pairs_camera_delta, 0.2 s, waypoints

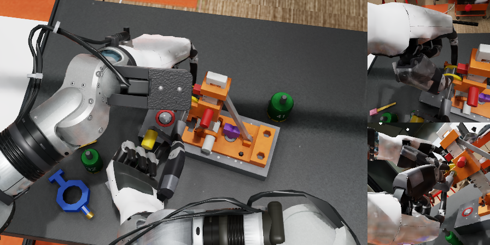R -16 24 673, 42 -80 43, -53 17 83, 16, tips 10 87 181, 0 119 180, -11 82 116, -28 85 117, -46 87 119. L 9 -47 685, 41 49 77, -32 87 -38, 21, tips 6 -83 183, -4 -123 179, -16 -84 118, -33 -83 117, -51 -87 118. Camera 765, 0 -41 -91

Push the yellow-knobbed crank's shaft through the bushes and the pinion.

R: position x=+3 y=-5 z=+0 rotation rx=+0.4 ry=+0.1 rz=+0.1 grip=-16 thumb thumb_x=+0 thumb_y=+0 thumb_z=+0 index index_x=+0 index_y=+0 index_z=+0 | L: grip=-21 thumb thumb_x=+0 thumb_y=+1 thumb_z=+0 index index_x=+0 index_y=+0 index_z=+0 middle middle_x=+0 middle_y=+0 middle_z=+0
